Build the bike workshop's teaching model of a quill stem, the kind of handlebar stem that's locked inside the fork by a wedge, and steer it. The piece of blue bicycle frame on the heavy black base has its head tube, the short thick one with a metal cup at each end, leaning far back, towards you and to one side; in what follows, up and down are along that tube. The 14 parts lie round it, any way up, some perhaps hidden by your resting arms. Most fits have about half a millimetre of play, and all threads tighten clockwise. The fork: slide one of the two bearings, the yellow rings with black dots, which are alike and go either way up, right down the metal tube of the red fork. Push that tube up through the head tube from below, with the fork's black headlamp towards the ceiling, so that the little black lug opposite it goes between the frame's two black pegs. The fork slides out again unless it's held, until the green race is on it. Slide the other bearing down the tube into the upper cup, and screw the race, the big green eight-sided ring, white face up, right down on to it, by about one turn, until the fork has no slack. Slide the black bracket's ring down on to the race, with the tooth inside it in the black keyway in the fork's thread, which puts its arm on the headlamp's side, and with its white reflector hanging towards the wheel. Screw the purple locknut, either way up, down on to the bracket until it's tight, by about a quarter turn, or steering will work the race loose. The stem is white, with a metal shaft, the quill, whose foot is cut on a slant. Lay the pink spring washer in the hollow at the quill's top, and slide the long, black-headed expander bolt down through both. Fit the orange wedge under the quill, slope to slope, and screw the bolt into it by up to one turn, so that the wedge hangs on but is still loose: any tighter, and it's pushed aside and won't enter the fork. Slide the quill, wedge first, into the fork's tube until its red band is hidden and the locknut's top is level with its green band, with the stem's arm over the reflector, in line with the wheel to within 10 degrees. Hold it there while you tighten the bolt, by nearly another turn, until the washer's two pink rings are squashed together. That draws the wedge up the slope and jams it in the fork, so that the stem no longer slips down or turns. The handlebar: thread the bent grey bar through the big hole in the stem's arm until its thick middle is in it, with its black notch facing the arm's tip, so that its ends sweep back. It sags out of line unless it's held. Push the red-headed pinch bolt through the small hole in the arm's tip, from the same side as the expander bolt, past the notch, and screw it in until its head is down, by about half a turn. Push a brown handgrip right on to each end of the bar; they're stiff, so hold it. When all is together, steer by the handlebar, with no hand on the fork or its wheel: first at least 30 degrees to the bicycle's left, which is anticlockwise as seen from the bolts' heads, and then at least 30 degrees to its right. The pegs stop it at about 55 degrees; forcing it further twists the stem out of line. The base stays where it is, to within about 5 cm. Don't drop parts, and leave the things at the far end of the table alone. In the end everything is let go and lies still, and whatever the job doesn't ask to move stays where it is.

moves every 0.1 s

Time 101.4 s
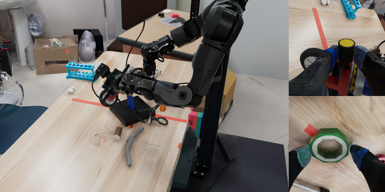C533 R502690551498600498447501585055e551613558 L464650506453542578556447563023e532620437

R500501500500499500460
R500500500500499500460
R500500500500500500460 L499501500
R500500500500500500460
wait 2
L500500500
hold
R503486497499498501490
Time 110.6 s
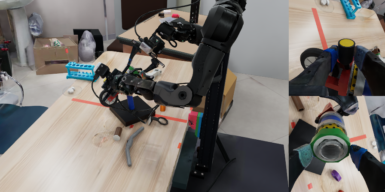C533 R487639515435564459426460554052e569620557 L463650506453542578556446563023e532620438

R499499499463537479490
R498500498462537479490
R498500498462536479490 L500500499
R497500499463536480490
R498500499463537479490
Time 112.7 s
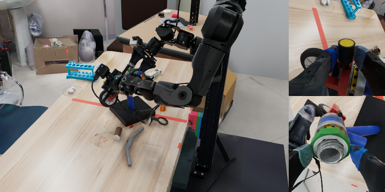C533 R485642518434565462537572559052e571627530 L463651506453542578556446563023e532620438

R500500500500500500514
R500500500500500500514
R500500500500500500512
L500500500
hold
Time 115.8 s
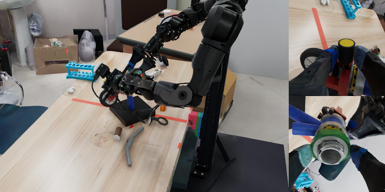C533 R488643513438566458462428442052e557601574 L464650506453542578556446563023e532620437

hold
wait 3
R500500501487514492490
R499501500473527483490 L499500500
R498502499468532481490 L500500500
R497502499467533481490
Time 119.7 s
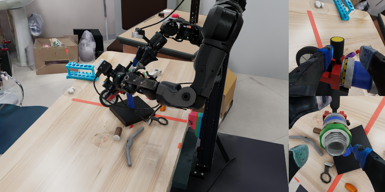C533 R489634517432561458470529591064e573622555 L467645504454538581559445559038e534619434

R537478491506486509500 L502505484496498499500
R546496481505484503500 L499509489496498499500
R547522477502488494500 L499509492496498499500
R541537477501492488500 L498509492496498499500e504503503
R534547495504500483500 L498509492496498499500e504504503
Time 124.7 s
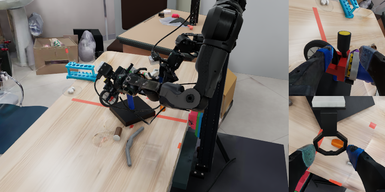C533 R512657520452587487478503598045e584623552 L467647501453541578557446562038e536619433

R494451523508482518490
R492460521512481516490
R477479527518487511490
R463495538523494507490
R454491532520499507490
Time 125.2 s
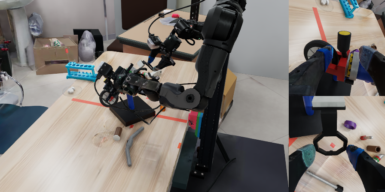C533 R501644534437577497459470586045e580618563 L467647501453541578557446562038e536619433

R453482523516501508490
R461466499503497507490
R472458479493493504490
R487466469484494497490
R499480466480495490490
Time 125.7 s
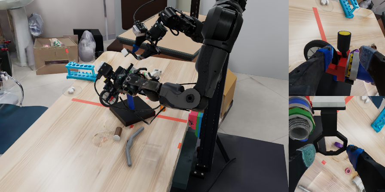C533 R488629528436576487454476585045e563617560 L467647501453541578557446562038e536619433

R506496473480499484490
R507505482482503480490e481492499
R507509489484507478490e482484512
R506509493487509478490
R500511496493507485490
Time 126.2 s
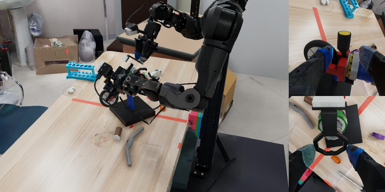C533 R491632520462586466460518590045e554613560 L467647501453541578557446562038e536619433

R495511495497504492490
R496509494498501495490e492490506
R497506496498501497490e494488511
R498504502
R500502501
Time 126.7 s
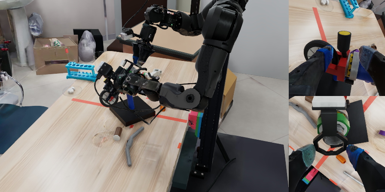C533 R489635518466587464464523590045e552610562 L467647501453541578557446562038e536619433

hold
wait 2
R501504501498502498490
R500506503496504497490
R500506504497504497490
R499505501498503498490e500492510
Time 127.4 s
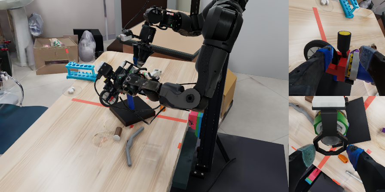C533 R489637519468587462468528591045e552610562 L467647501453541578557446562038e536619433

R498505498e497489510
R499506501
R500504500
R501504500
R502504500e500494507
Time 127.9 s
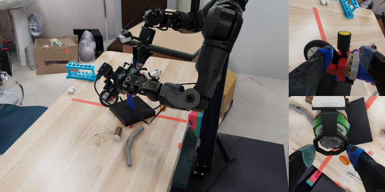C533 R488638518468587462469528591045e552608564 L467647501453541578557446562038e536619433

R503504500e500492508
R504503501
R503503500
R503503501501500500490
R502503500500500502490
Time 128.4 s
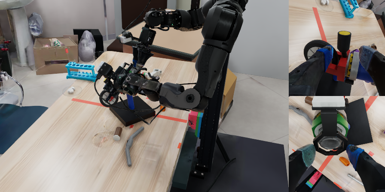C533 R488639518466586462469528591045e552606566 L467647501453541578557446562038e536619433

R502503500499501503490
R502503500499502504490e508499506
R502504499499502504490e508500506
R501503500499501505490
R501503500499501505490
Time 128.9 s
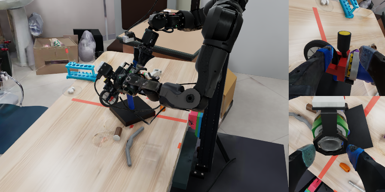C533 R488639518457581461470528591045e555607568 L467647501453541578557446562038e536619433

R501503500499502505490
R501503500499502505490
R500503499499502504490
R500503499499502504490
R499503500499502504490
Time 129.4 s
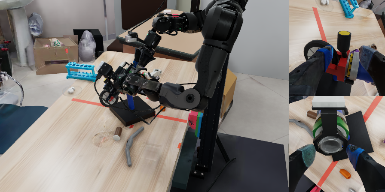C533 R488640518449576461470527591045e559609569 L467647501453541578557446562038e536619433

R499503499499501504490
R497504498
R496505498
R497505499
R497505499
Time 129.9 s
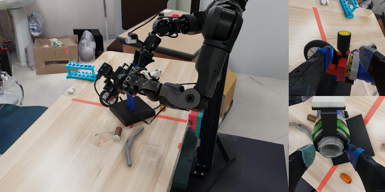C533 R487641517447575460470527591045e559610568 L467647501453541578557446562038e536619433

R496506498
R497505499
R500500500
R500500500500500500490
hold
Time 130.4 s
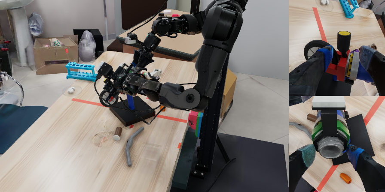C533 R486641517448575460469527591045e559610568 L467647501453541578557446562038e536619433

hold
hold
R500501500500500500516
R500501500500500500516
R500501500500500500513
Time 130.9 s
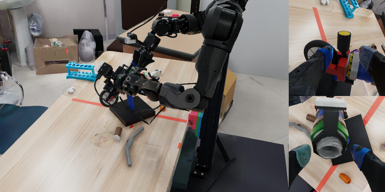C533 R486641517447575460470527591058e559609568 L467647501453541578557446562038e536619433

hold
hold
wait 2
R507488502500501503500
R514475504500501505500
R517458512503504511500
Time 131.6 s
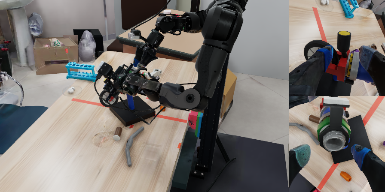C533 R489635519443572462470525592058e561608570 L467647501453541578557446562038e536619433

R516449518506508516500
R500469534510511510500
R485491547513512502500
R480513557512513496500e500498501
R484525555509511493500e503503499
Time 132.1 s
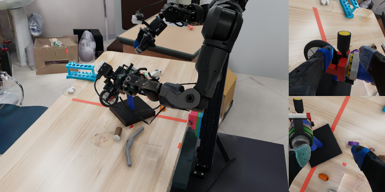C533 R487628538432572486485505599058e566604575 L467647501453541578557446562038e536619433

R499542546505508490500
R508548537503504490500
R519553525500500492500
R524555516498498495500
R528558503495498497500
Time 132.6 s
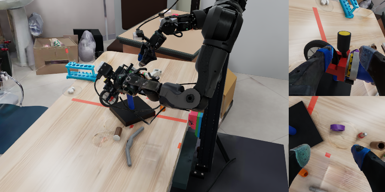C533 R492652551439579488487506599058e573607575 L467647501453541578557446562038e536619433

R527557494493498499500
R511555490495501497500
R493552492499505495500e486527473
R474535499504507495500e471523471
R467522508508509494500
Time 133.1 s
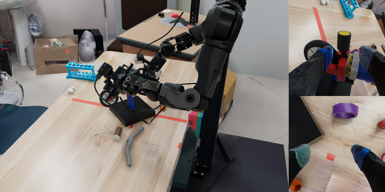C533 R491676548444582489493508599058e571615566 L467647501453541578557446562038e536619433

R469508512509507496500
R478503510508504496500
R490502507505502497500
R496500505
hold
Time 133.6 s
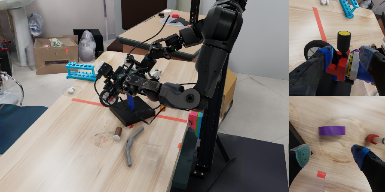C533 R483678551447585499498500600058e561616561 L467647501453541578557446562038e536619433

hold
hold
R495507501
R493513501
R494514500
R496508501
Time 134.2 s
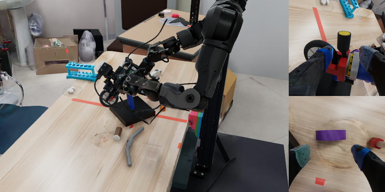C533 R482682551448586500499499600058e558617558 L467647501453541578557446562038e536619433

R496506501
R495506500
R495507500
R495506500
R496505501
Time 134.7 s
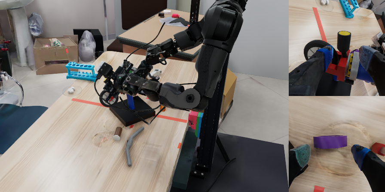C533 R480685551448586500499499600058e555617556 L467647501453541578557446562038e536619433

R497505501
R497505500
R497502500500499500460
R498500500500499500460
R499499501500500501460
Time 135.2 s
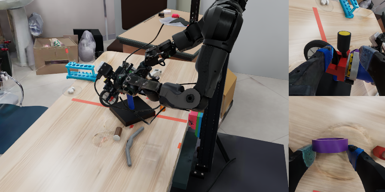C533 R479687551448586500499499600044e553616554 L467647501453541578557446562038e536619433

R500500500500500501460
R500500500500500500460
R500500500500500500460
hold
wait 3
R501484498500498501490 L505486496501502503522
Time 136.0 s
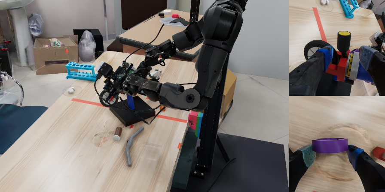C533 R479686551448585500498499600044e554616555 L467646501454541579557446562042e536619432

R501469497501497502490 L510472492501504505522
R500455493503492508490 L515454485502506508513
R501449487504488512490 L520443483503507510500
R506450483505484514490 L521439486503509514500e514488479
R507452481506482515490 L522440490504512516500e511491486
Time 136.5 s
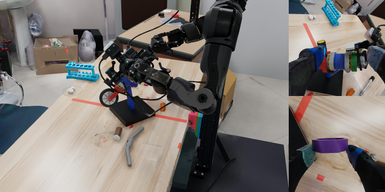C533 R480663547435576495481490598044e564613566 L475622495458529586572454551059e541614422

R507452479507481517490 L515453501506514519500
R505450478508480518490 L508467509506515521500
R504454476508479517490e515492511 L502485510504510514500
R502457477508479518490e512493508 L498494507503505507500
R499460478507480518490 L499500504501503503500
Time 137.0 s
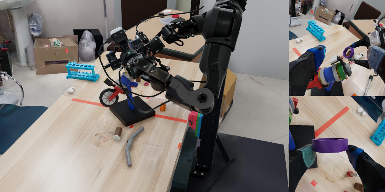C533 R483641535419555478455466583044e571609573 L478611497469514594589469534059e540613423

R498462479508480518490 L499499501
R496464478508480518490
R496465478508480517490
R495467478508480517490
R493468478508481518490
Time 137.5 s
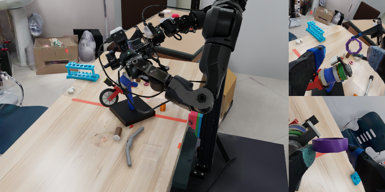C533 R482623524417533454445440557044e570605576 L478611497469513594589470533059e539614423

R491474478508481518490
R489477478508481517490
R486482477508481517490
R484483477508481518490
R485488481507483514490
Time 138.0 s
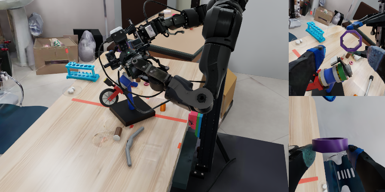C533 R478613513428517432452418531044e562604574 L478611498469513594589470533059e539613423

R486489484506486512490
R489492489505490509490e484501491
R493495492503493506490e489501493
R496496497501498503490
R498499500
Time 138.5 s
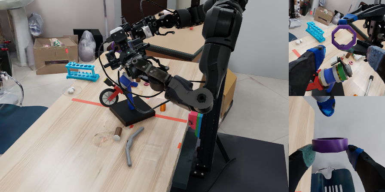C533 R474610507438513422459410518044e554603571 L478611498469513594589470533059e539614423

hold
hold
L497503508
L495505514
L496504515
L496502508
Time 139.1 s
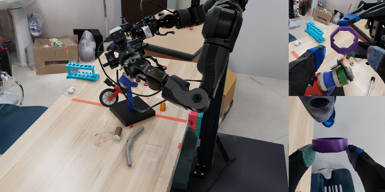C533 R474610507438513422460410518044e554603571 L476612502470513595590471532059e537615426

L497501507
L496501507
L497501508
L497501507
L497501507
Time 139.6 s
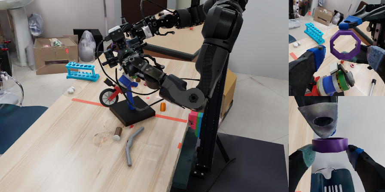C533 R474610507438513422460410518044e554603571 L475613505470513595590471533059e535617429

L497500507
L497501506
L499501504501499499460
L499501501501499499460
L500500500500499499460
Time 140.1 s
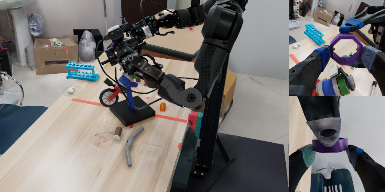C533 R474610507438513422460410517044e554603571 L474613507469513594590471533044e534617431

L500500500500500499460
L500500500500500499460
L500501500500499499460
hold
hold
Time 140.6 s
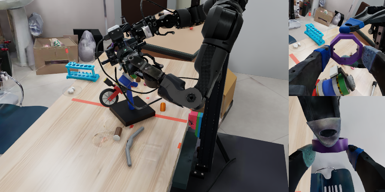C533 R474610507438513422460410517044e554603571 L474613507469513594590471533044e534617431

hold
hold
R500500500500500500516
R500500500500499500516
R504499505500499500513
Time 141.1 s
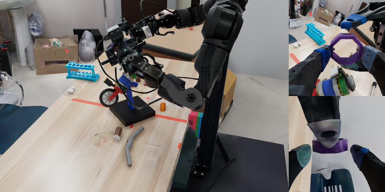C533 R474610507438512422460410517056e554603571 L474613507468513594589470534044e534617431

R508498510
R509498513
R506498507
R505499505
R506499505
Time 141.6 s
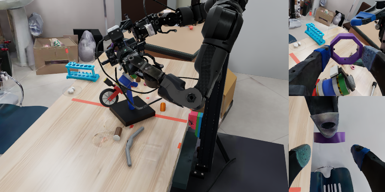C533 R477609511438513422460410517058e557602574 L474613507468513594589470534044e534617431

R506499507
R505499507
R505499506
R505499506
R504499504
